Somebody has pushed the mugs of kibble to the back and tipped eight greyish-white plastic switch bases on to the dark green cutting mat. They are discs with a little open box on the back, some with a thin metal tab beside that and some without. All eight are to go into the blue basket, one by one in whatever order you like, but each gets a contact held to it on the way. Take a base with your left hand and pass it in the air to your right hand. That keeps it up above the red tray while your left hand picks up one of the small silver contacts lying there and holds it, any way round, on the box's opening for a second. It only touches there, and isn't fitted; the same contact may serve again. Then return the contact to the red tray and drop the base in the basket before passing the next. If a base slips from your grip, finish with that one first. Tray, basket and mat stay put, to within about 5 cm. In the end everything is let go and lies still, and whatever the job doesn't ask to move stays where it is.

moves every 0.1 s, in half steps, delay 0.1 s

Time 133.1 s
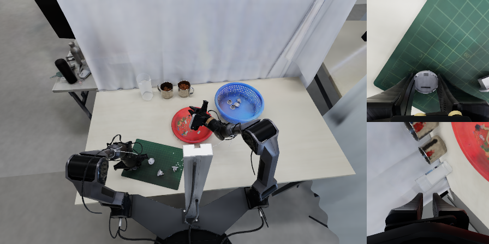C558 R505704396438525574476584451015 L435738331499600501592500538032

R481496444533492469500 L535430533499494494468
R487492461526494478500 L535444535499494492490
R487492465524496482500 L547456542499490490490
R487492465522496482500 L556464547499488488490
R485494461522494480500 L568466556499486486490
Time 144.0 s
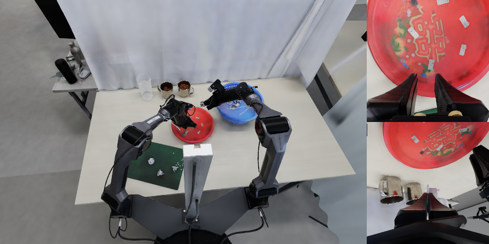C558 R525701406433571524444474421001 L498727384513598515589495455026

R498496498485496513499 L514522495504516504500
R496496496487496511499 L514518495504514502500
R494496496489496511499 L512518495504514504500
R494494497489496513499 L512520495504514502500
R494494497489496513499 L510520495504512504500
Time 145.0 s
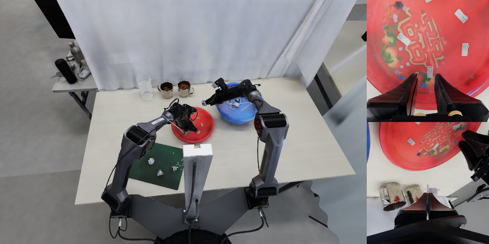C558 R527702408428568517446461425001 L500732384512598517583500444026

R491492491500496504499 L505504492
R495496494 L505504492
R496498496 L504502494
hold
hold
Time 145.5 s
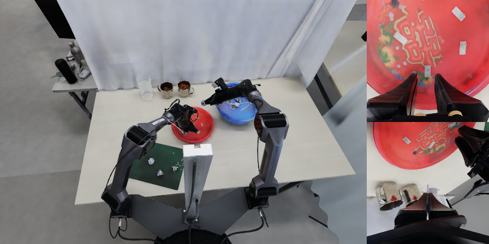C558 R526701407427566516447459425001 L501733383512598517582500443026

hold
hold
L500516500
L502532500
L502540500
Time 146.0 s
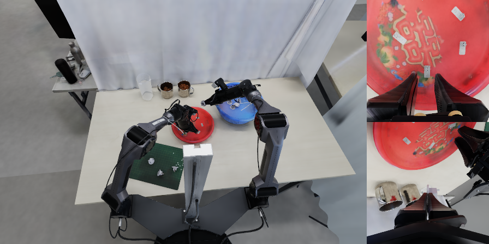C558 R526702407427566515448460425001 L501734383512598517582500443026

L504540502500502500500
L504530502
L504520504
L502510502
L502506502
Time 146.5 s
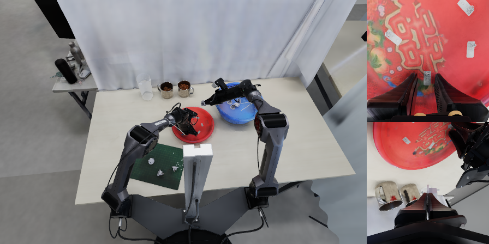C558 R526701407427566516448460425001 L501741384512598517582500443026

hold
hold
hold
hold
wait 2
R479490508 L500500500500500500474
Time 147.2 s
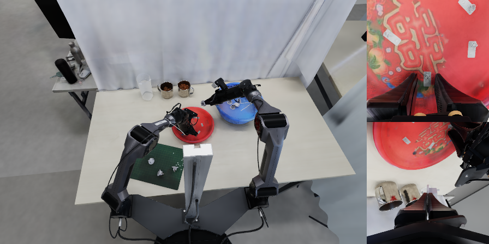C558 R526701407427566516448460425001 L501741384512598517582500442026

R459478515 L500500500500500500474
R442470521 L500480500502500498488
R436472523 L500460500504500496493
R458488517 L500440504513502493493
R481502508 L499428506521506490493
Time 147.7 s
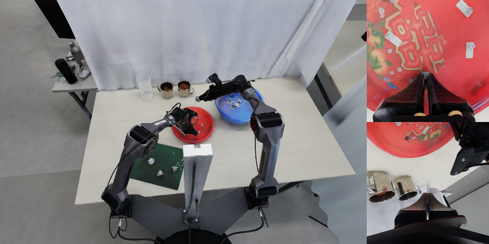C558 R516695410426565516448460424001 L502737384513597519581500442007

R496510504 L501426512531512489493
R502510504 L502428518539516487493
R501510506 L502428522543518488493
R501508506 L504426522545518488493
R502508504 L504422522545518486493
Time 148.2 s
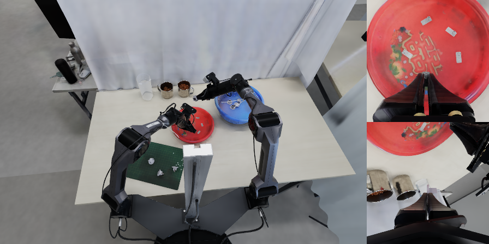C558 R515696410426566516448460424001 L502724387524589540576508435007

R502504500 L504422522545518486493
L504422522545518486493
L502420524545518488493
L500420524545516488493
L498418526547516488493
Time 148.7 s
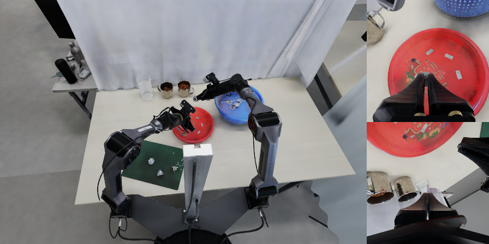C558 R515696410427566516448460425001 L504711391538571559567523430007

L498420528547514486493
L498424526543512488493
L498440520531510489493
L500452520525508490493
L502462520521506492493
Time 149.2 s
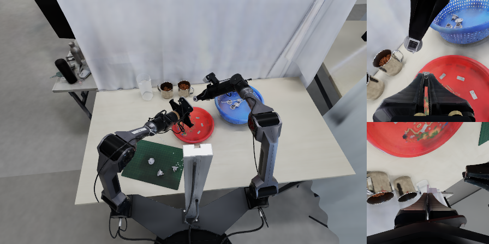C558 R515696410427566516448460425001 L505699396549551571562537431007

L504468520519504492493
L502474520515502493493
L500480520513500493493
L499486516508500495493
L500486518506498495493
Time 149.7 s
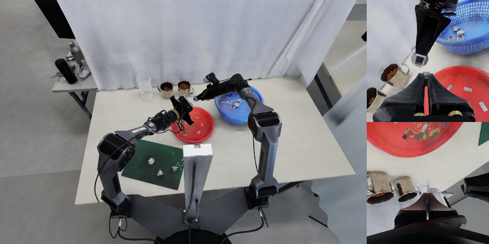C558 R515696410427566516448460425001 L507695399553542574560543433007

L502488520504498494493
L504488522506498495493
L502488520504498494493
L501486516504498494493
L497486512503498494493
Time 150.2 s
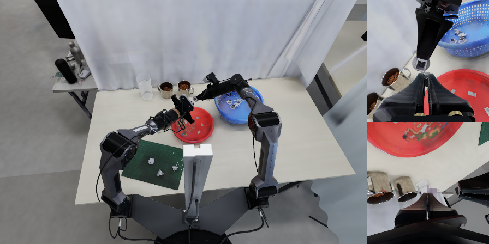C558 R515696410427566516448460425001 L508695401554540574560544433007

L495486510503498494493
L495488508
L495490508
L497492506
L498494504
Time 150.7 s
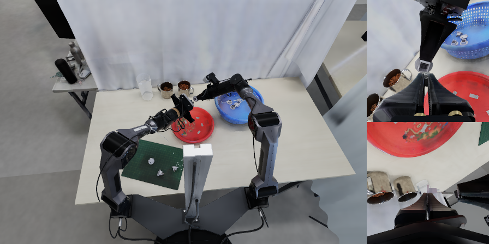C558 R515696410427566516448460425001 L508694402554538575561543434007

L500496502
hold
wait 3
L509502513502502498493
L516504521504506496493
L520504526504506496493
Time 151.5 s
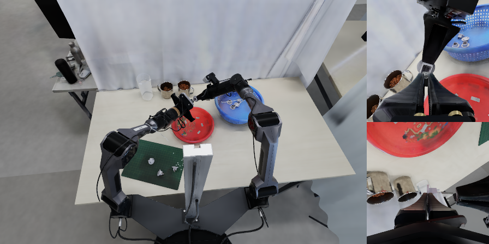C558 R515696410427566516448460425001 L509694404555536575562542434007

L515506515504506498493
L513504513
L511504513
L511504513502502500493
L511506511
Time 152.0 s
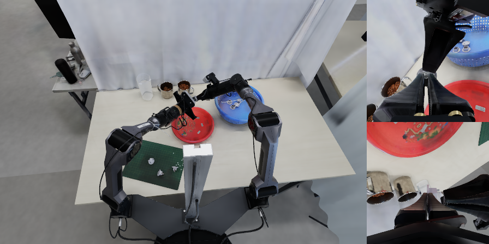C558 R515696410427566516448460425001 L512695407557534575561543434007

L509508511
L509508511
L507506509
L506506504
L504506502
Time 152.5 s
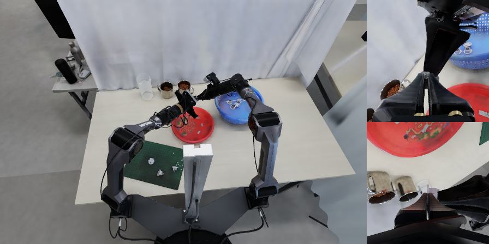C558 R516696411427566516447460425001 L513695409558533575561543434007

L502506500
L502508500
R496500498 L502508500
R496500498 L500508500
R496500498 L500508500
R496500498 L500508500
R496500498 L500506500
